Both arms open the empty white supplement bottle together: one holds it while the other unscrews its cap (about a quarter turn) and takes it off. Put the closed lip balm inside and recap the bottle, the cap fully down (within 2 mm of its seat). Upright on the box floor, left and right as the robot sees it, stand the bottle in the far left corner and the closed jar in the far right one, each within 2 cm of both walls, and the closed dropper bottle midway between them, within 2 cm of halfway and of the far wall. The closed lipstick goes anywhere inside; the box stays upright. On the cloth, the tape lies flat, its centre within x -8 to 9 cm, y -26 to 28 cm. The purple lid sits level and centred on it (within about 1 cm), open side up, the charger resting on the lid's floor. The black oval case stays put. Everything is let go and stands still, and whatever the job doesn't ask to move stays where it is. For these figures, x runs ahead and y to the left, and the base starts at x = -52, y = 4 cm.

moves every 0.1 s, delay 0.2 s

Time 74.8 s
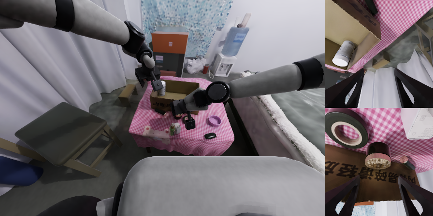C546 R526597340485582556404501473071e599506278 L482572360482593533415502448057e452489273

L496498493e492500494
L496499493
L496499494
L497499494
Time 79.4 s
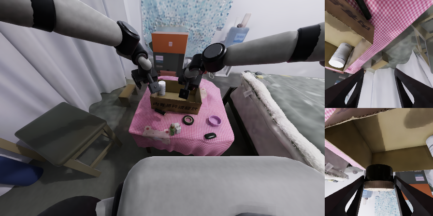C546 R544575367528581551412501547054e594504283 L480571356483593532415503448057e449488269

R511502525500512501490
R511509522500514500490
R510514524500517500490
R503510516500511501490
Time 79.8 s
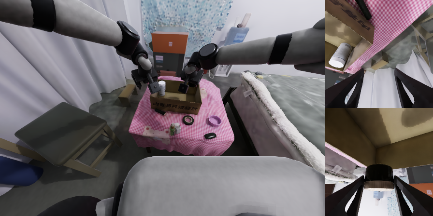C546 R550578376536582545421501562054e590509289 L480571356483593532415503448057e449488269

R499518505500509501490
R499522503501510500490
R498527503500510499490
R500518500499506499490
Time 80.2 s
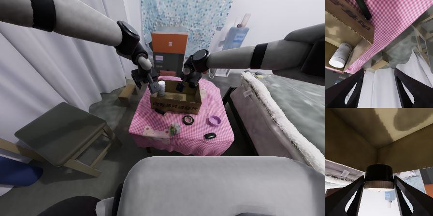C546 R551585381542582539433499574054e586515294 L480571356483593532415503448057e449488269

R499512501500505500490
R499509502501506500490
R499510501501505500490
R498510499500504500490
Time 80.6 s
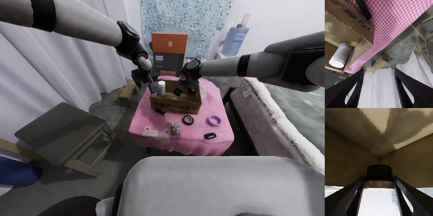C546 R551592381546582534440500580054e583520297 L480571356483593532415503448057e449488269

R500507500500503499490
R501504501e492498502
R500503501e493497501
R498501502501501501490
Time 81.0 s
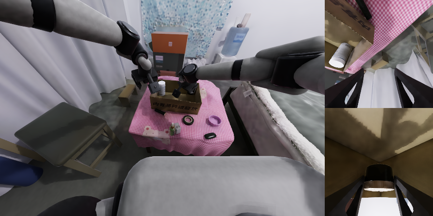C546 R552597381548582532443501582054e581522298 L480571356483593532415503448057e449488269

R497501503
R498503502
R498502501
R498499501
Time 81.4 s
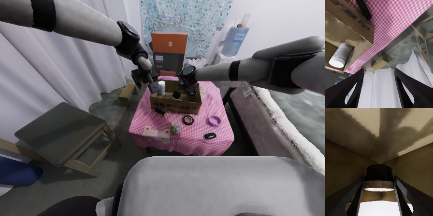C546 R552599381548582531444501583054e580522299 L480571356483593532415503448057e449488269

R498497502
R498497502
R498497502
R499497502
R499497501
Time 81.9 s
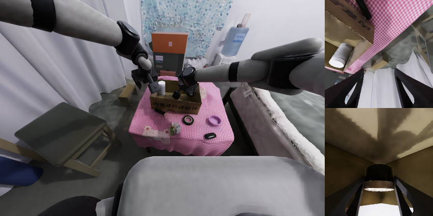C546 R551599381548582531444501583054e580523299 L480571356483593532415503448057e449488269

R499498501
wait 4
R502505503 L503500496500503500500
R504510505 L506501493501507500500
R504517505 L510501489502512499500
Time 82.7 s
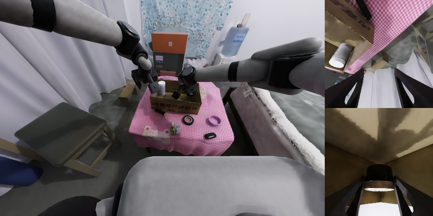C546 R551599382548582532444500583054e579523299 L480571356483593533414502448057e449487268

R502523503 L513501485502516499500
R499519502 L516501482502518499500
R498513501 L517501482503519498500
R498508500 L517501481503520498500
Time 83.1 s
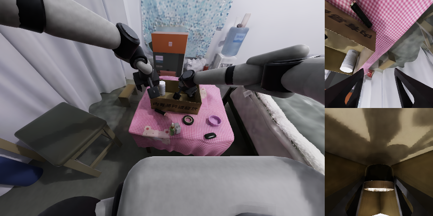C546 R553606383547582531445500584054e578526300 L485572350490592538406504467057e448486264

R499506500 L515501481503520499500
R500504500499500499514 L516501481503519499496
R500503500499500499508 L517501480503519499500
R500502500500499499508 L517502480502520499500
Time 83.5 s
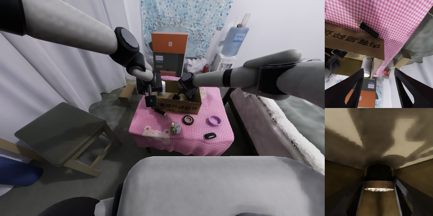C546 R553608383547582531445500584054e577528301 L492573343503590543400506494057e446485260

R500502499 L516502480502520499500
R500493498 L516502480502519499500
R501484498 L516502479502519499500
R502471498 L515501482502517499500
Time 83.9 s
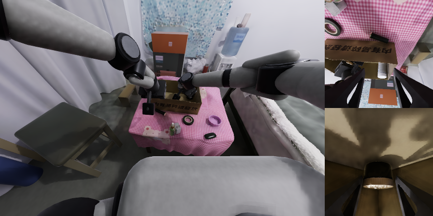C546 R552607384547582532445500583061e577527301 L499574335516588544403507522054e445485257

R503462500 L513501484502515499500
R503464500 L510501486501513499500
R502465499 L510501487501512499500
R502465497 L510501487501512499500
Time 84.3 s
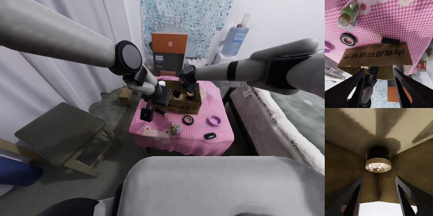C546 R552594384548581533444499583061e579521299 L504575328527587542410506543054e444485255

R503461498 L511502485501513499500
R503473499 L506501491501508500500
R506477491497498502500 L507500491501508499500
R508477482494496503500e513475483 L510500490502511499500e495503500
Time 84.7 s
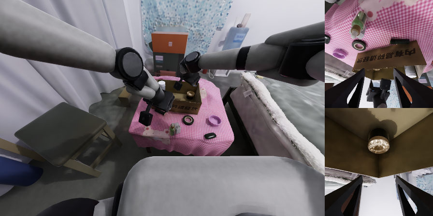C546 R553581384548581533444499583061e581513296 L507576323533586539418506557054e443485254

R513468481495496503500e515470478 L512502486501513499500e495504501
R514473478496494505510 L512502485501514499500
R516489469493492507510 L513501484501515499500
R517497469492492506506 L512501486501513499500
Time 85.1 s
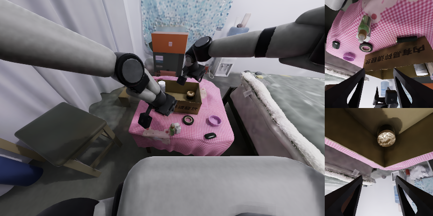C546 R555572376541586530438502579065e586506289 L511576319539585536429503570054e443485253

R519501470493493506508 L512502487501512499500
R517504468493492507507 L512504485501514499500
R517508469492492506500 L511504485500513499500
R519508469492493506507 L507510490500511499500
